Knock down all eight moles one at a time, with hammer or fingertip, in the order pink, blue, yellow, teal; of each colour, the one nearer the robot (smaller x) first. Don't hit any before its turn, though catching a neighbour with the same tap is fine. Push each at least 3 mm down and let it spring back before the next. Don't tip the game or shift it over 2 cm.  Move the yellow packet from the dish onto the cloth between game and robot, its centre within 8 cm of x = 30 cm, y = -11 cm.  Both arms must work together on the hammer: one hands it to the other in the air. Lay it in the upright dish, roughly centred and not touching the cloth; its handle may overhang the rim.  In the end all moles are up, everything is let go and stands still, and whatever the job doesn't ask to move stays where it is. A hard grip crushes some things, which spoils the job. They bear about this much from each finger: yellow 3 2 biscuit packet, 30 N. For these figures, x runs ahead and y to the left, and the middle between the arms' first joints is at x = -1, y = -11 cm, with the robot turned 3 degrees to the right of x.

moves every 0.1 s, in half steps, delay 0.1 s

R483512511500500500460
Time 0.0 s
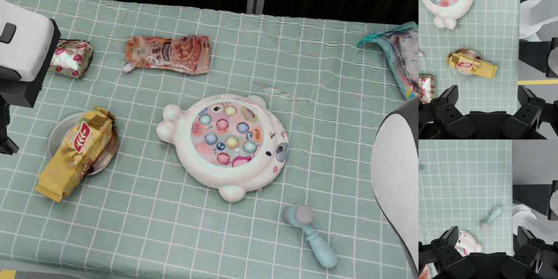C566 R565635292501600500481500402085e542549176 L440634315499600500483500402085e419550199

R468524519500500500460
R437548538500500500460
R413572553500502502460
R392592564498502502460
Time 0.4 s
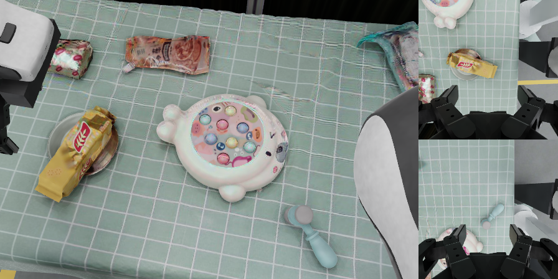C566 R561636295501600501482501402058e542548178 L440634315499600500483500402085e419550199

R383604570498504502460
R381606572496504503460
R380608574497504505465
R380604576497504505475
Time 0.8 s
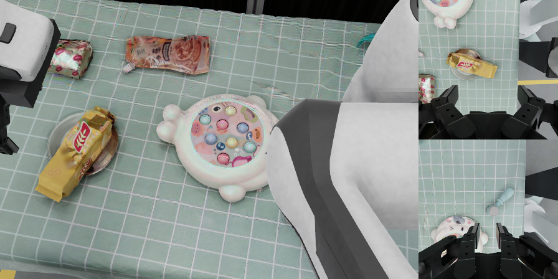C566 R544649303502600501482502402020e543544191 L440634315499600500483500402085e419550199

R380602580497504505484
R379600585497506505494
R377602585497506505500
R385598582497504505500
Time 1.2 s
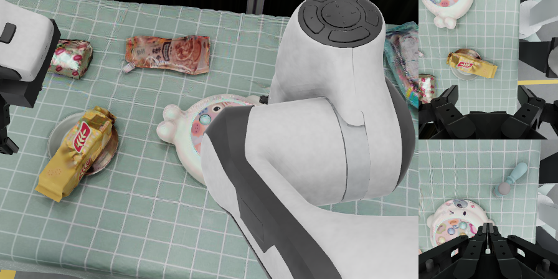C566 R527662313501600502482502402001e543542209 L440634315499600500483500402085e419550199

R392596579
R415580567
R434566556
R459546540
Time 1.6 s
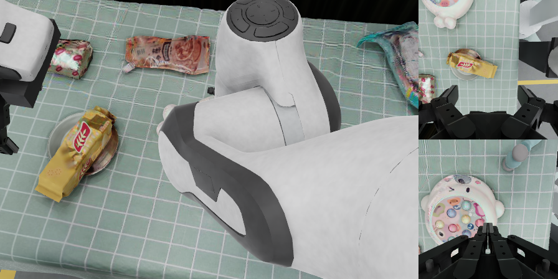C566 R513673321500600500481500402001e542544228 L440634315499600500483500402085e419550199

R478528528
R490516518
R496510513
R497508508
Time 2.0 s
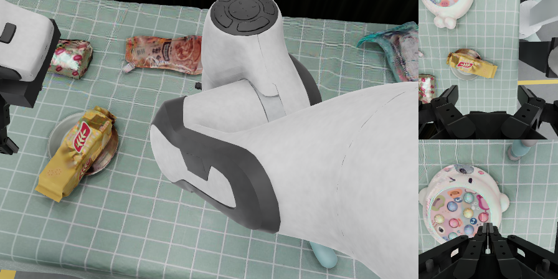C566 R509677324499600499481499402001e542546235 L440634315499600500483500402085e419550199

R497510508
R497510507
R497510505
R496506503
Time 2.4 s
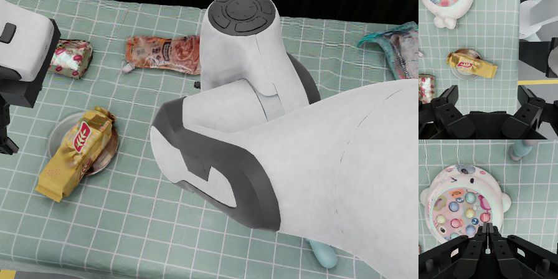C566 R509677325500600500480500402001e542546236 L440634315499600500483500402085e419550199

R498502502
hold
hold
hold
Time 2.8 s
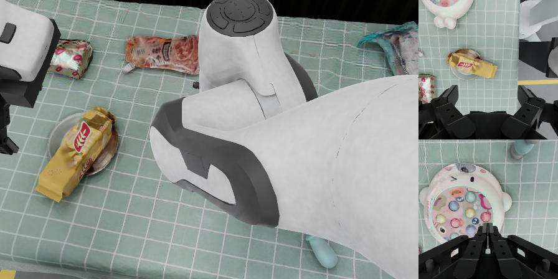C566 R509678326500600500480500402001e542546237 L440634315499600500483500402085e419550199

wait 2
R495528505
R491552509
R489556510
R491564509
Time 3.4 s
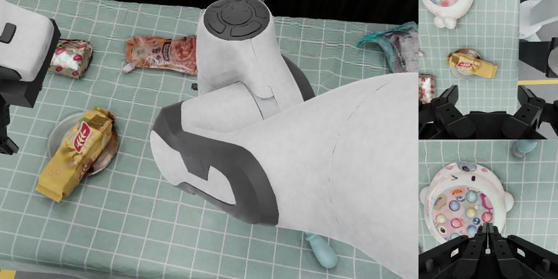C566 R508680326500600501481501402001e542547239 L440634315499600500483500402085e419550199

R494562511
R498554510
R499546510
R499540508
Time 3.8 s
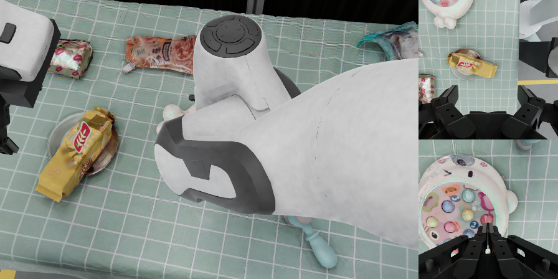C566 R507689327500600500481500402001e542550246 L440634315499600500483500402085e419550199

R501526508
R501522506
R501520506
R503514506
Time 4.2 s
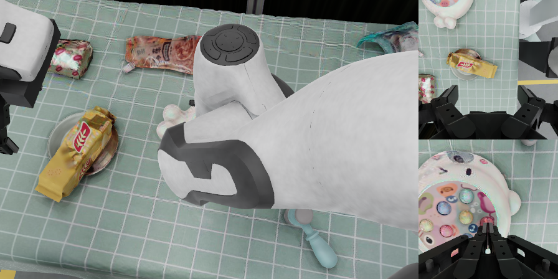C566 R507693327500600500481500402001e542552249 L440634315499600500483500402085e419550199

R503516506
R503518506
R503520506
R503522506
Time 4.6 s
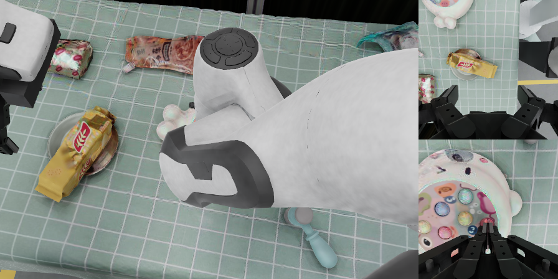C566 R507695327500600500481500402001e542553251 L440634315499600500483500402085e419550199

R503516506
R503514506
R503514506
R503514506
R503514506
R503514506
R503514506
R503514506
R503514506
R503514506
R503514506
R503514506
R503514506
R503488506
R503460506
R503448532
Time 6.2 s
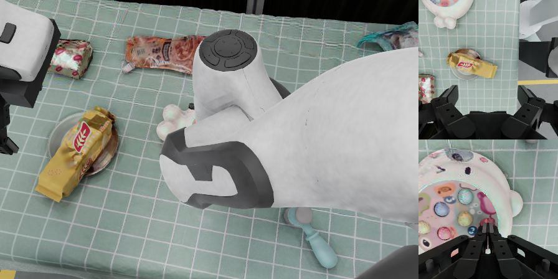C566 R507695327500600500481500402001e542553251 L440634315499600500483500402085e419550199

R504440554
R507450546
R508466557
R510484567494500501499
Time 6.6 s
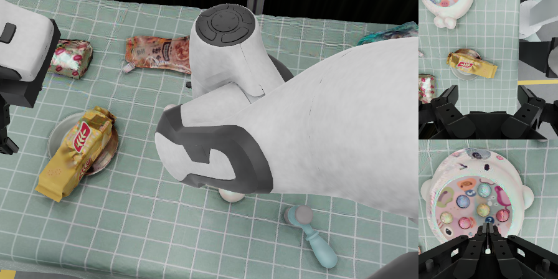C566 R506689335500600503480503402001e542553251 L440634315499600500483500402085e419550199

R508496555492498501499
R507520549492498501499
R506538538492496501499
R505546523492496501499
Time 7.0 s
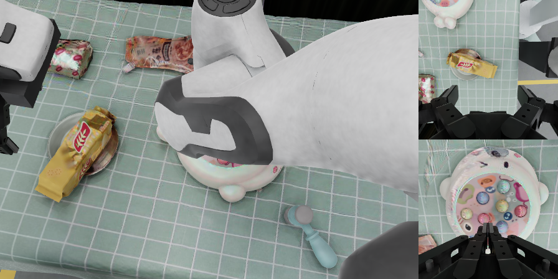C566 R506687343500600504478503402001e542555254 L440634315499600500483500402085e419550199

R506546513492496499499
R505538509494496499499
R503528508
R503520508
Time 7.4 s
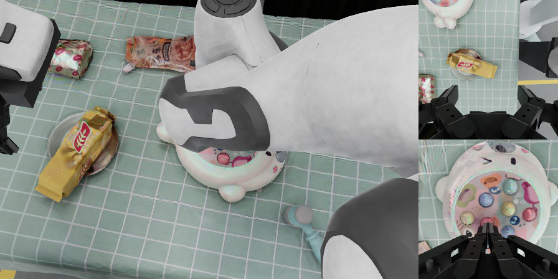C566 R507694345500600500478500402001e542558260 L440634315499600500483500402085e419550199

R503518508
R503516506
R503518506
R503522506
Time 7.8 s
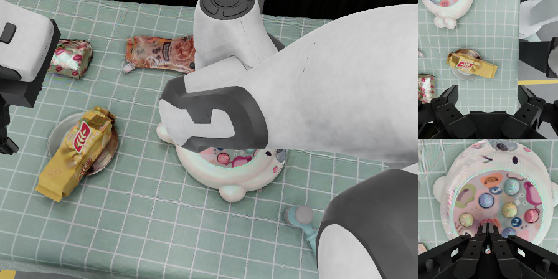C566 R507695345500600500479500402001e542559261 L440634315499600500483500402085e419550199

R503524506
R503492506
R503460506
R495448491
R486438474
R477448451
R472464431
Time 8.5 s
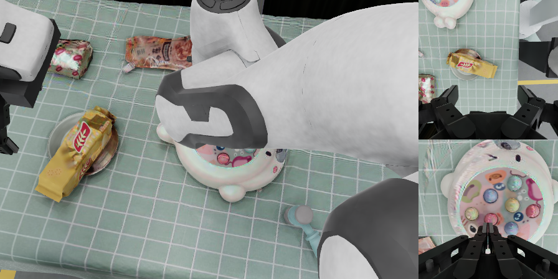C566 R506692346500600502479502402001e542559260 L440634315499600500483500402085e419550199

R478492431
R487512437
R498524456
R504530471
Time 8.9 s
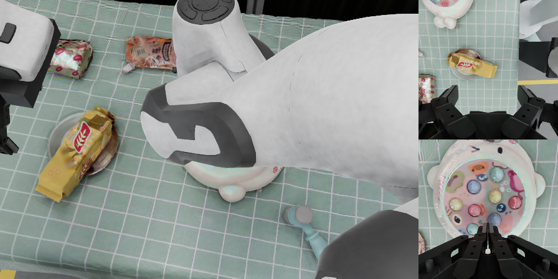C566 R501691339501600501481501402001e540556256 L440634315499600500483500402085e419550199

R506526485
R507526491
R505524495
R505522495
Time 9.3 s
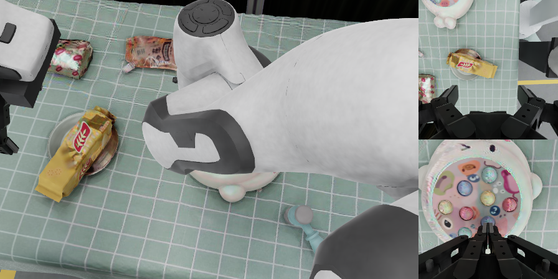C566 R501694337500600500480500402001e540557257 L440634315499600500483500402085e419550199

R505520495
R505518495
R505488495
R505460495
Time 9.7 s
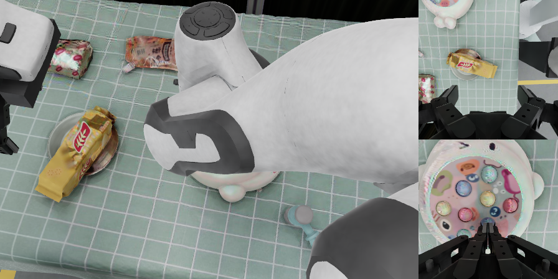C566 R501695337500600500480500402001e540557258 L440634315499600500483500402085e419550199

R531448506
R555438514
R556448510
R572464512
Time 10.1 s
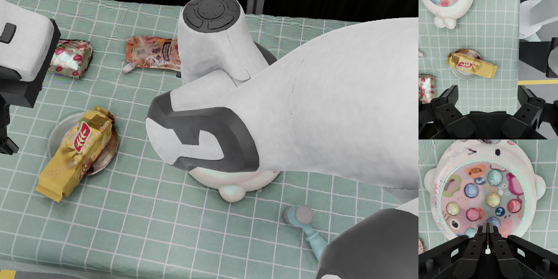C566 R503691340500600502479502402001e541556256 L440634315499600500483500402085e419550199

R581480514494498501499
R564488507494498503499
R553504504494498503499
R538516500494496503499
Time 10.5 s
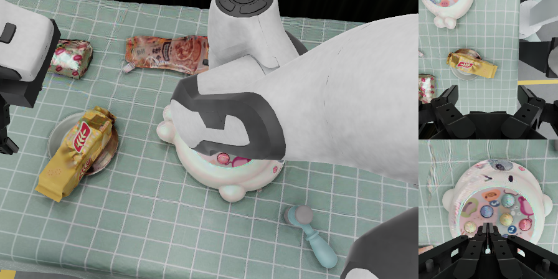C566 R512689343501600503479503402001e544555255 L440634315499600500482500402085e419550199

R522528497494496503499
R511538494494496503499
R506536497495496505499
R502530502
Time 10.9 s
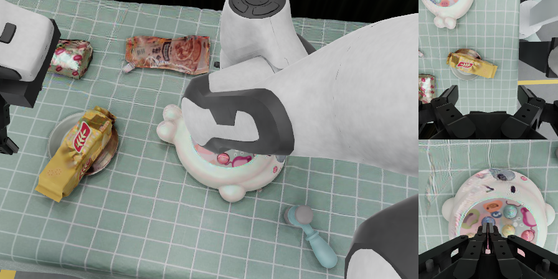C566 R517692343501600501479501402001e545556256 L440634315499600500482500402085e419550199

R503524506
R503518508
R503518508
R503518506
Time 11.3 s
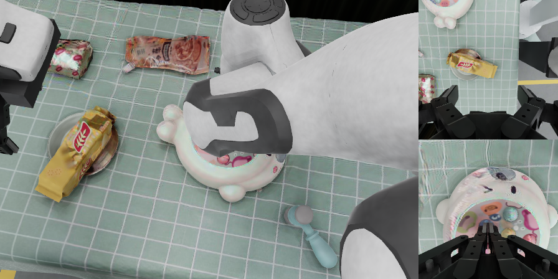C566 R517696343501600500479500402001e545557258 L440634315499600500482500402085e419550199

R503520506
R503524506
R503492506
R503460506
R495448493
R484438474
R477448451
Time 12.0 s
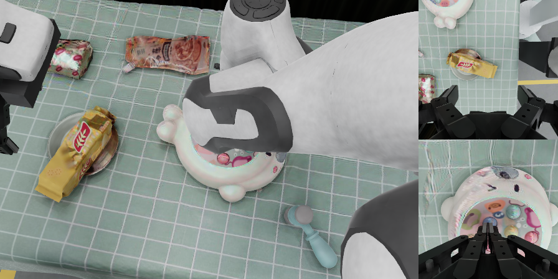C566 R516693344500600502479502402001e545557257 L440634315499600500482500402085e419550199

R470464432
R478490431
R487510437
R495512454
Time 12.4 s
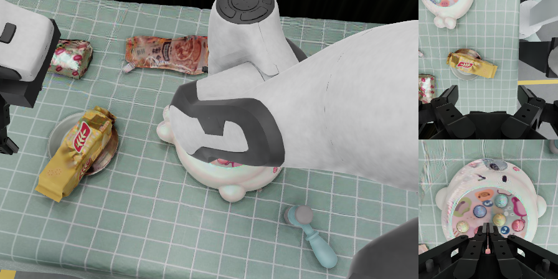C566 R511690339500600501482501402001e543554253 L440634315499600500482500402085e419550199

R502518471
R504518483
R502518490
R503520492
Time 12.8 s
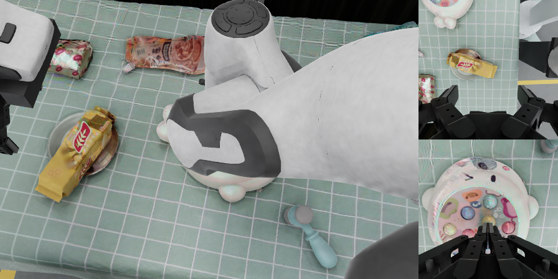C566 R511692335500600500482500402001e543554253 L440634315499600500482500402085e419550199

R503522493
R503522495
R503522495
R503520495
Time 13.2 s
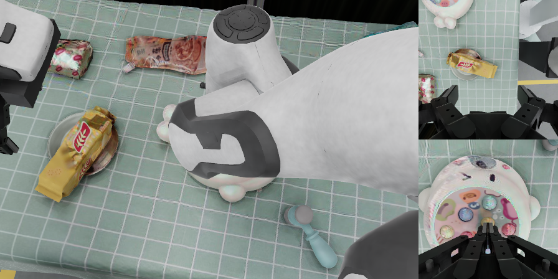C566 R511695335500600500481500402001e543555255 L440634315499600500482500402085e419550199

R503520495
R503516495
R503516495
R503516495
R503516495
R503516495
R503516495
R503516495
R503516495
R503516495
R503516495
R503516495
R503516495
R503516495
R503488495
R503460495
R503448522
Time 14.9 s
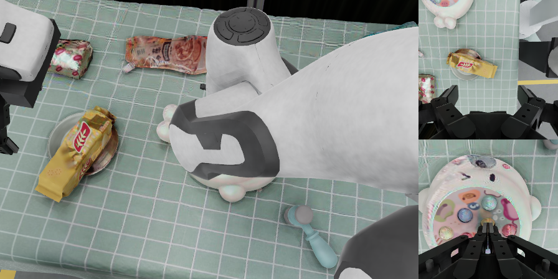C566 R511695335500600500481500402001e543555255 L440634315499600500482500402085e419550199

R503438548
R504448544
R505466558
R508484568
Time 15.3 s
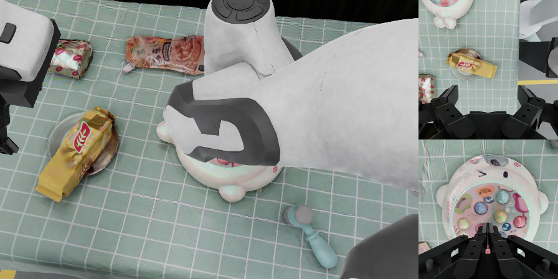C566 R510689342500600503480503402001e543555254 L440634315499600500482500402085e419550199

R506496558494500501499
R506520552492498501499
R506536542492498501499
R506544525492496499499
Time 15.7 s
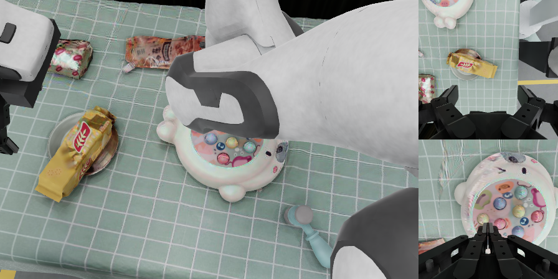C566 R511688350500600503478503402001e543557258 L440634315499600500482500402085e419550199

R504546516494496499499
R505538507496494499499
R503528506496494499499
R503520506
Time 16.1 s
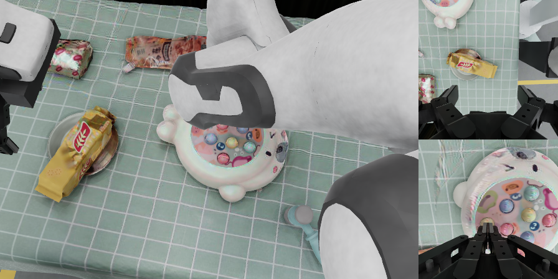C566 R511694352500600500478500402001e543561263 L440634315499600500482500402085e419550199

R503516508
R503516508
R503518508
R503522506
R503524506
R503492508
R503460508
R515450480
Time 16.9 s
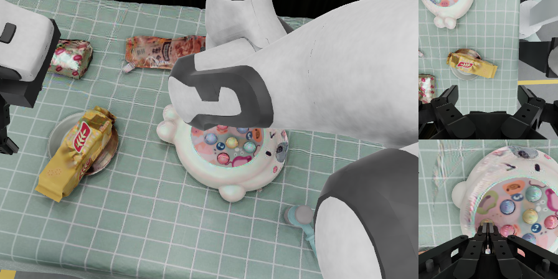C566 R511695352500600500479500402001e543562264 L440634315499600500482500402085e419550199

R527444450
R532448429
R542460403
R544472390
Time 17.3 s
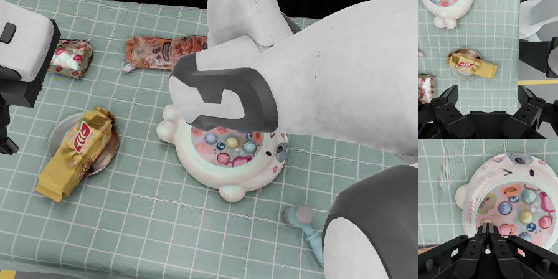C566 R513691350501600502479502402001e543559260 L440634315499600500482500402085e419550199

R542480391
R536498404
R530512419
R520522442
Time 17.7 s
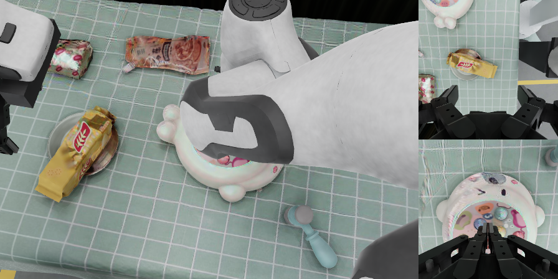C566 R518690338502600500479500402001e544554253 L440634315499600500482500402085e419550199

R513526462
R509522478
R508518489
R509518493
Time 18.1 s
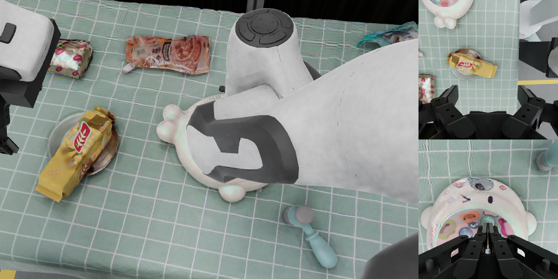C566 R519694333501600500480500402001e544553252 L440634315499600500482500402085e419550199

R509520493
R509522493
R509520493
R509488493
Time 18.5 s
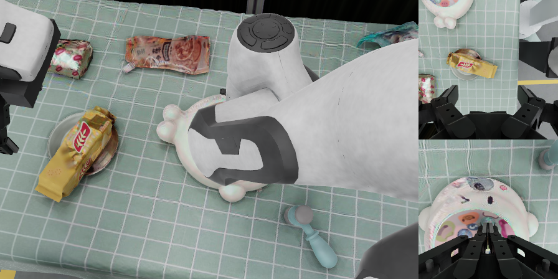C566 R519696333501600500479500402001e544554253 L440634315499600500482500402085e419550199

R509460493
R487448510
R465438523
R464448519
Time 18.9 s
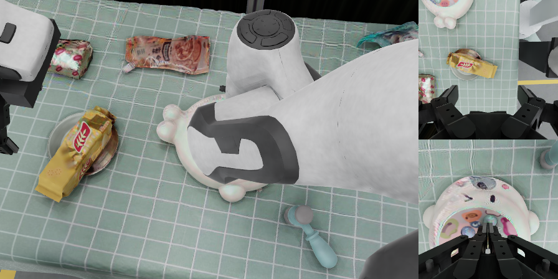C566 R518693335501600502480502402001e544553252 L440634315499600500482500402085e419550199

R449460526
R438474531494502503499
R444484529494504503499
R435498536492504503499
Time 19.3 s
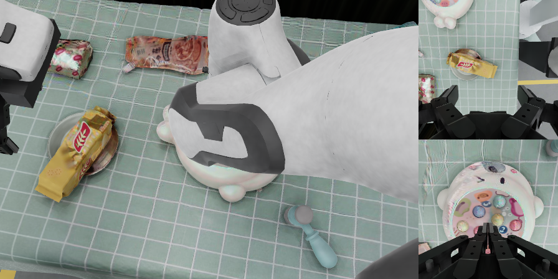C566 R511687340501600503481503402001e543553252 L440634315499600500482500402085e419550199

R435510538492502501499
R444514534492502501499
R456526531492502499499
R469532525492502499499
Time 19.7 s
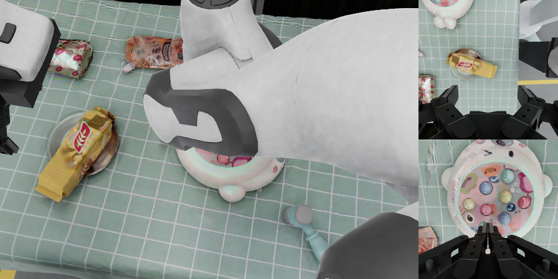C566 R501687345499600503481503402001e540556256 L440634315499600500482500402085e419550199

R485528518494502499499
R496530511493502497499
R503528508
R507522503
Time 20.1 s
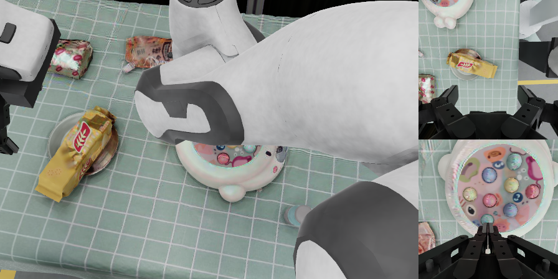C566 R498691347498600502480501402001e539560260 L440634315499600500482500402085e419550199

R507520503
R505518503
R505516503
R503516504
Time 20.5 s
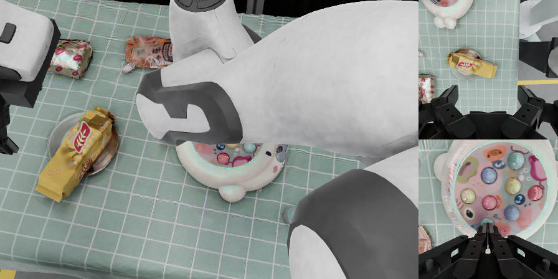C566 R498695347499600500480500402001e538561263 L440634315499600500482500402085e419550199

R503516504
R503518506
R503518506
R503518506
R503518506
R503518506
R503518506
R503516506
R503516506
R503518506
R503516506
R503516506
R503518506
R503518506
R503518506
R503498506 L499516504500490500500
R503478504 L498532510500480500500
R510448497500506500540 L497560519500462500500
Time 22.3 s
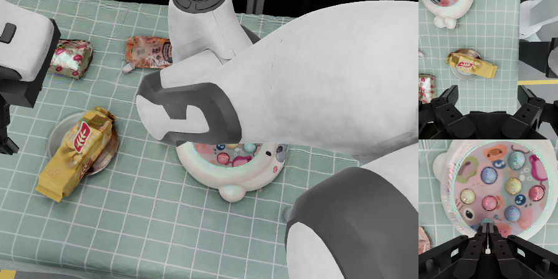C566 R498695347500600500480500402001e538562263 L440634315499600500484499401085e420550200

R516420487500512500540 L496582527500450500500
R535412463498520500540 L496598531500442500500
R551412438496528501540 L497604533500438500500
R577434404494536501540 L497606533500436500500
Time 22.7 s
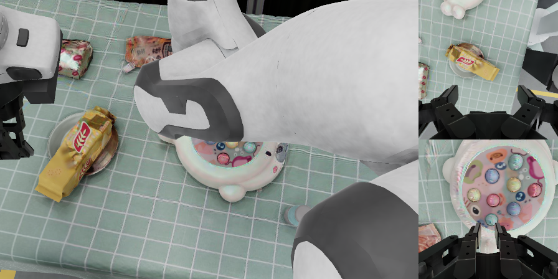C566 R498690349500600502476502403022e539560260 L439642318499600500502500400085e422548203

R595456379494540501540 L497604533500434498500
R607474363494544501540 L497604535500434498500
R610482356496546501536 L497602535500434498500
R609484359500548502527 L497604535500434500500
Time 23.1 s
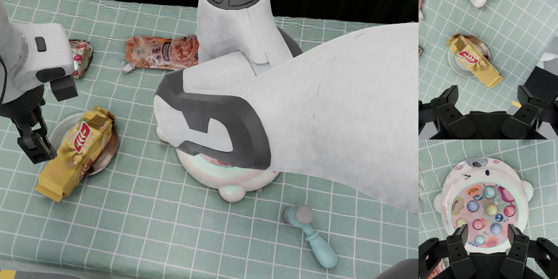C566 R509683339501600500460500408057e541552249 L439656322499600500533501406085e426544214

R607484359502548502518 L499604535498434500500
R605488361503548504509 L499606535498434498500
R605494363503548504500 L499606536500434498500
R595504375505546503500 L499604536500436498500
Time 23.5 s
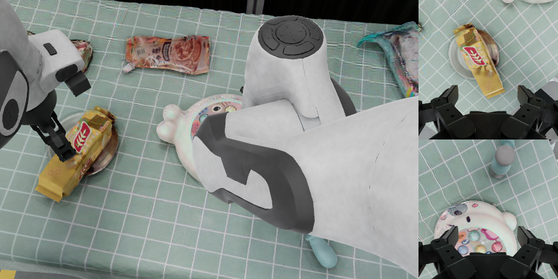C566 R525684319501600498438499421085e544545234 L438672326499600500564501423085e429542230

R586514386504542501500 L499600536500438498500
R563518408504534501500 L501584532500450498500
R548518428505528503500 L501568532500460498500
R528510453505518503500 L500544528500474500500
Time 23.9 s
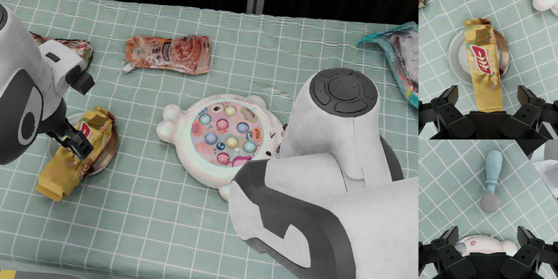C566 R537687305501600499425500434085e546543224 L437685329500600500583500444085e429542245

R516502471503512504500 L499526522500486502500
R508496483503508504500 L501512518500492502500
R506492489503506504500 L500506516
R506492489502506502500 L500504514
